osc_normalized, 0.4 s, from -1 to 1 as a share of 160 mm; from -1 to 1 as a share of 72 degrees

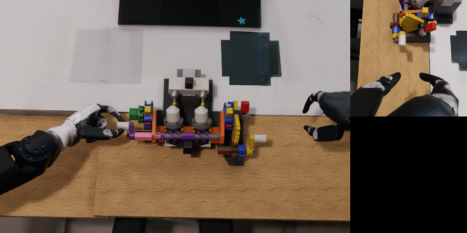R 483 -244 178, -3 48 -87, 100 8 1, 29, tips 10 92 162, 11 144 178, -5 100 117, -19 108 113, -38 117 111. L 463 143 92, -2 -97 -24, 94 7 -34, 16, tips 11 106 157, 12 150 160, 26 112 111, 34 109 111, 57 108 108. Camera 119 -9 1117, 35 3 -94, 10 -100 0

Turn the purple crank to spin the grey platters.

[0.000, 0.000, 0.000, 0.000, 0.000, 0.000, -0.07, 0.000, 0.000, 0.000, 0.000, 0.000, 0.000, 0.000, 0.000, 0.000, 0.000, 0.000, 0.000, 0.000, 0.000, 0.000, -0.090, 0.013, 0.001, 0.013, 0.007, 0.007, 1.00, 0.000, 0.000, 0.000, 0.000, 0.000, 0.000, 0.000, 0.000, 0.000, 0.000, 0.000, 0.000, 0.000, 0.000, 0.000]
